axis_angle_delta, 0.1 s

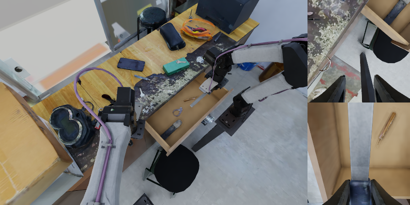R 173 -363 38, -2 -1 -100, 100 1 -2, 23. L 233 119 164, 10 -13 -99, -78 -62 0, 31. Camera 44 180 764, 34 -30 -89, -67 -74 0

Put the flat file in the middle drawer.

right position: 1.2 -0.2 -1.3; rotation: -0.12 -0.99 -0.03 2.9; gripper: 1.6
left position: 0.0 0.1 0.0; rotation: -0.03 -0.19 0.98 0.2; gripper: 3.1
